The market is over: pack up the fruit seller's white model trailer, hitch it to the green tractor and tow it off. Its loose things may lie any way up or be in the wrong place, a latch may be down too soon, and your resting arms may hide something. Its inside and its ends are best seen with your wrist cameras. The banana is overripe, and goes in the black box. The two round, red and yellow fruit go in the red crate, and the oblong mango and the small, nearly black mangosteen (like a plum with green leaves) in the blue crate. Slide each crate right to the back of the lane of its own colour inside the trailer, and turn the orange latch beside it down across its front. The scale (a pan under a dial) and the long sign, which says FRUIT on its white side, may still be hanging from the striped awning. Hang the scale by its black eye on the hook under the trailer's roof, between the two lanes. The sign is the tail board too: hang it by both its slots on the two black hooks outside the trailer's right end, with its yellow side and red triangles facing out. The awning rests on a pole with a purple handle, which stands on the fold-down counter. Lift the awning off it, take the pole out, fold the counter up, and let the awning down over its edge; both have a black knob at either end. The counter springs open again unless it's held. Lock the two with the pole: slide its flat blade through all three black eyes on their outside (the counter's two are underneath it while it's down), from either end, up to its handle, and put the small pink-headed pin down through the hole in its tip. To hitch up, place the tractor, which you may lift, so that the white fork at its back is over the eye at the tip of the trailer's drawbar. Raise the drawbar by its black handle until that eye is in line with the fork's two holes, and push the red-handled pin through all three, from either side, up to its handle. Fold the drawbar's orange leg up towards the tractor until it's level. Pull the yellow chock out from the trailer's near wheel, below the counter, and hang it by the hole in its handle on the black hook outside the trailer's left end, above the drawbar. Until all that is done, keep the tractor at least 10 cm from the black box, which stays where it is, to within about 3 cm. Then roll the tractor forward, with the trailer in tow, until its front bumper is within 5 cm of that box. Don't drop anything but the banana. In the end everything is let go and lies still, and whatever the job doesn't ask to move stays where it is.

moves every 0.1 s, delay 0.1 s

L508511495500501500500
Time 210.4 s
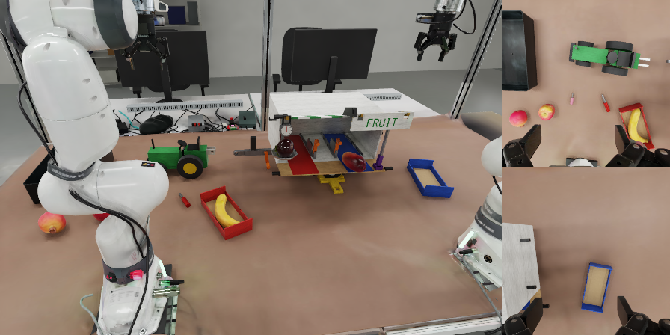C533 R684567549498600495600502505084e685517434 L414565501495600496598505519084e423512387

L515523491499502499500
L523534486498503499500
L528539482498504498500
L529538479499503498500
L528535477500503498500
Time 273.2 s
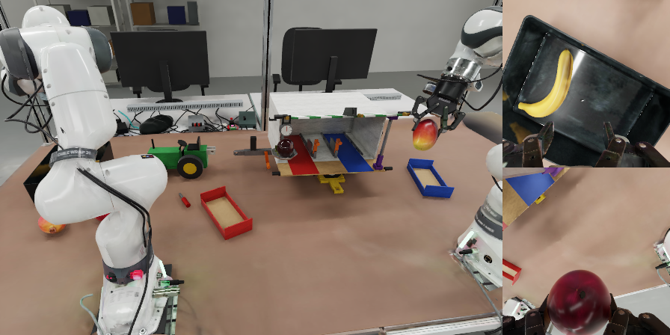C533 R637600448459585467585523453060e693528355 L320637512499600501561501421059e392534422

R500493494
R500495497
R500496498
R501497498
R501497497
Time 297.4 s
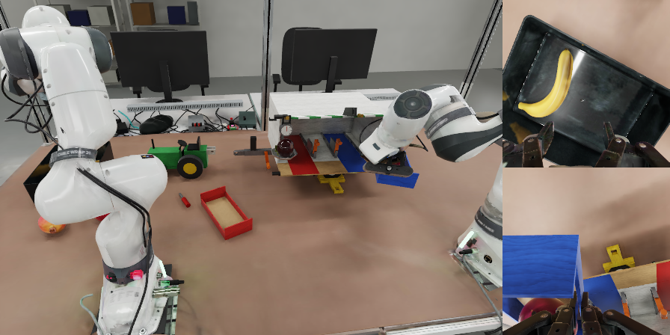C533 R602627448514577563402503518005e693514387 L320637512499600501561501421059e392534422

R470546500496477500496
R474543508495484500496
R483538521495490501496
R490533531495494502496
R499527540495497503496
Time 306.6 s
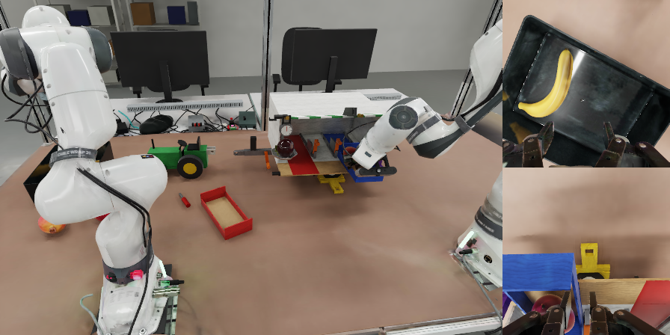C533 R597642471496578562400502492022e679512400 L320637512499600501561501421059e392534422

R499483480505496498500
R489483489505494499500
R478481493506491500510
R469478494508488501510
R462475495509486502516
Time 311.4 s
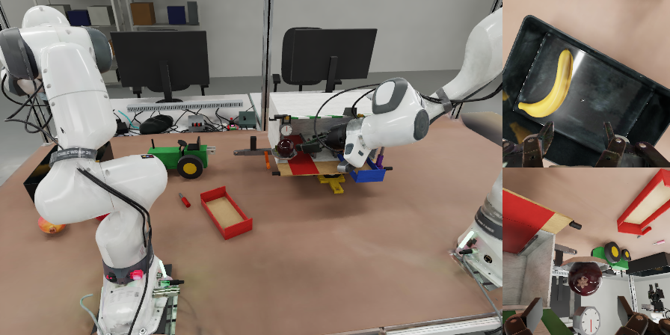C533 R543609458438545564429502429084e673513402 L320637512499600501561501421059e392534422

R475521521
R475521520
R476520520
R477519520
R479518520
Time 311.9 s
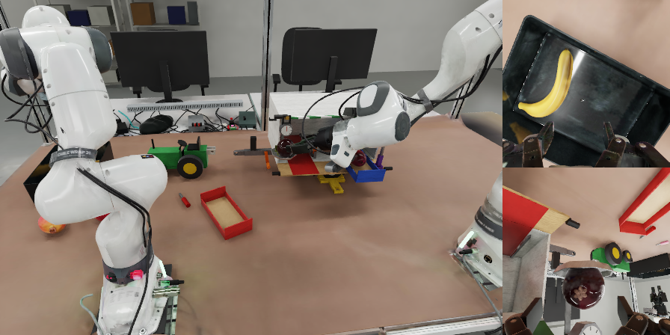C533 R535615465438546563430502429084e665514411 L320637512499600501561501421059e392534422

R480517519
R486514514
R490510509
R495507506
R497504504
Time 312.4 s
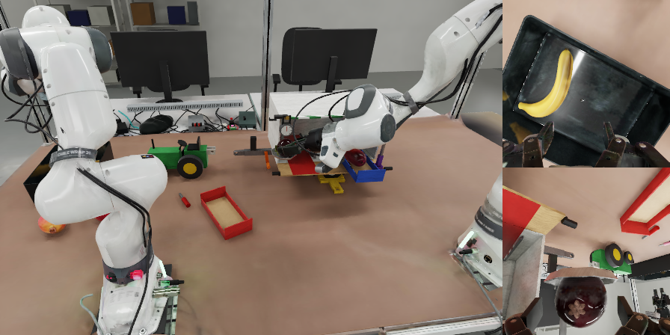C533 R531618469438547563430501429084e660516417 L320637512499600501561501421059e392534422

R499503504
R499504504
R499504504
R500504504
R500504504
R500504504
R500504504
R500504504
R499504503
R499504501
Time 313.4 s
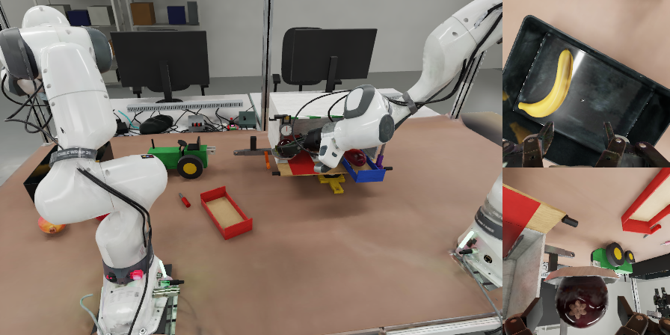C533 R531618470438546564429502430084e660517417 L320637512499600501561501421059e392534422

R499503499
R498501498
R498500498
R498500498
R498500498
R498500499
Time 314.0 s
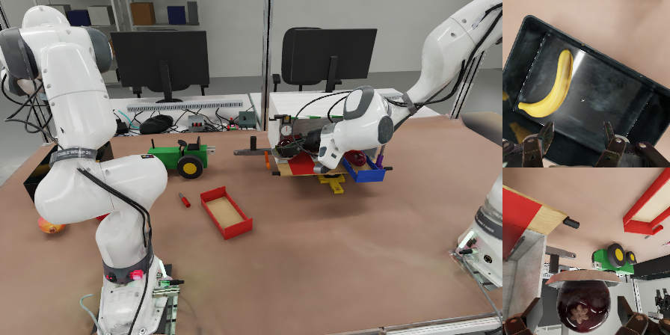C533 R531619470438546564429502430084e659517418 L320637512499600501561501421059e392534422

hold
hold
hold
hold
R499501500500500500460
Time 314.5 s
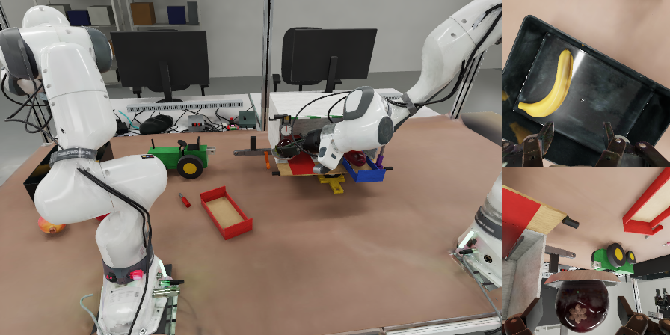C533 R531619470438546564429502430084e659517418 L320637512499600501561501421059e392534422

R499501500500500500460
R500500500500500500460
R500500500500500500460
R500500499500500500460
R500500499500500500460
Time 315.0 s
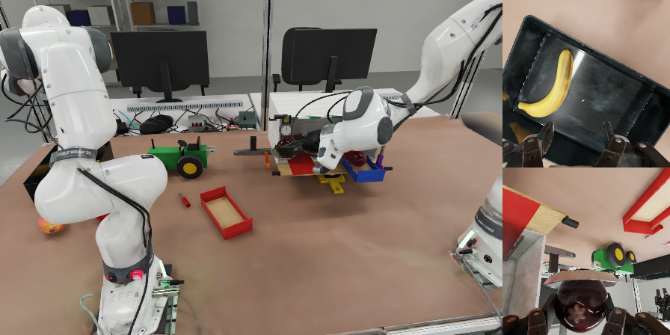C533 R530619470438546564429502430055e659517418 L320637512499600501561501421059e392534422

R500500499500500500460
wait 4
R502497498
R503494495
R504492491
R506490488
R508488486
R511486486
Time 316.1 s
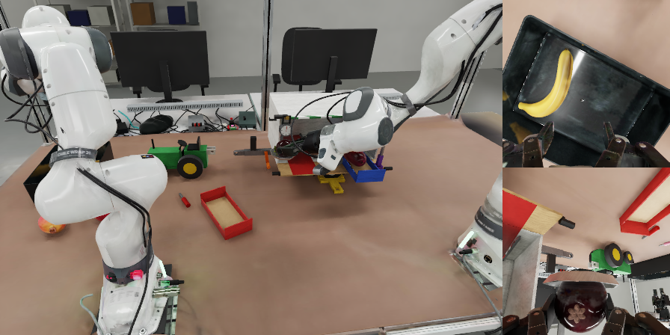C533 R529619467437546563430502429055e659517417 L320637512499600501561501421059e392534422

R514485485
R516484484
R519485483
R520485483
R521485483
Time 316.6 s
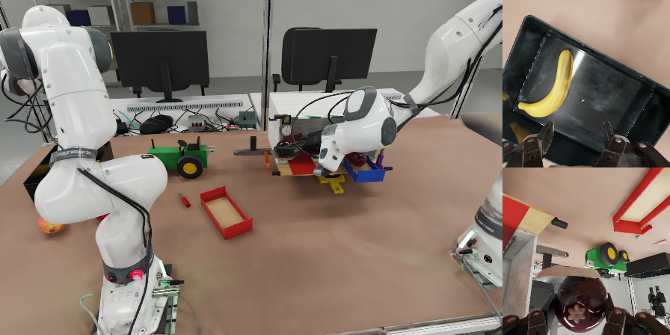C533 R529617462437546563430500429055e660516414 L320637512499600501561501421059e392534422

R521486483
R523486478
R525486473
R526487471
R527488471
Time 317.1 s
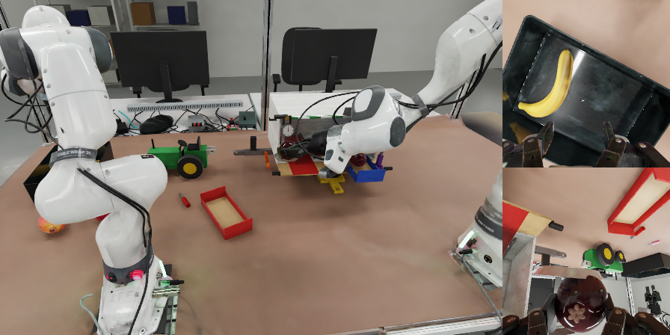C533 R531614455437546563430500429055e664515410 L320637512499600501561501421059e392534422

R525492478
R523497485
R520501490500501497490
R518503493500501497490
R516504493500501497490
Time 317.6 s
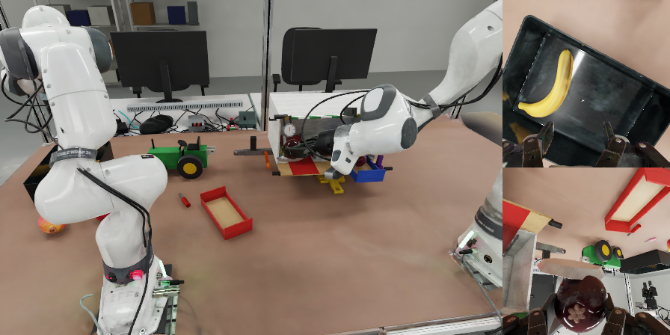C533 R534611451437544564429501429055e668513405 L320637512499600501561501421059e392534422

R516504493500501497490
R516504493499501497490
R516503492499501497490
R516503492499501497490
R516503492499501497490
R516503492
R516503492
R514503492
R511503492
R507504494
